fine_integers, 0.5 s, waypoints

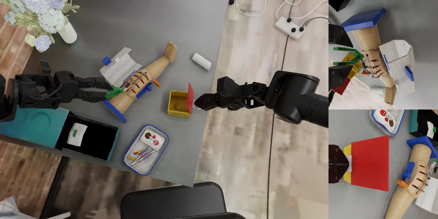R 454 -129 67, 16 62 -76, 97 -25 0, 0. L 500 200 169, 12 -70 -71, 46 -59 66, 34. Camera 190 35 901, 29 -3 -96, -11 -99 0
45356,-12896,6750,-20657,-15981,-7554,0,50048,19957,16909,22739,6218,-999,3408

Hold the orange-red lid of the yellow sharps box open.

45189,-12940,6552,-20648,-15997,-7490,0,50436,19616,16093,22755,6128,-1032,3330
